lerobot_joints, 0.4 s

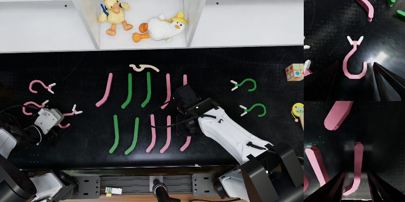R joints 29 86 38 -43 0 29, 183 -150 17, -2 0 -100, -2 -100 0, 41. L joints 43 88 28 -31 45 90, 216 286 18, 47 -52 -71, -74 -68 1, 68. Camera 67 -9 891, 24 -2 -97, -2 -100 1
{"right_j1.pos": 28.7, "right_j2.pos": 86.0, "right_j3.pos": 38.2, "right_j4.pos": -42.5, "right_j5.pos": -0.3, "right_j6.pos": 29.0, "right_grip.pos": 44, "left_j1.pos": 43.0, "left_j2.pos": 88.0, "left_j3.pos": 28.3, "left_j4.pos": -30.6, "left_j5.pos": 45.0, "left_j6.pos": 90.4, "left_grip.pos": 74}

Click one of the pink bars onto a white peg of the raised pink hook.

{"right_j1.pos": 28.7, "right_j2.pos": 86.0, "right_j3.pos": 38.2, "right_j4.pos": -42.5, "right_j5.pos": -0.3, "right_j6.pos": 29.0, "right_grip.pos": 0, "left_j1.pos": 42.9, "left_j2.pos": 88.3, "left_j3.pos": 28.2, "left_j4.pos": -30.1, "left_j5.pos": 44.9, "left_j6.pos": 89.5, "left_grip.pos": 3}
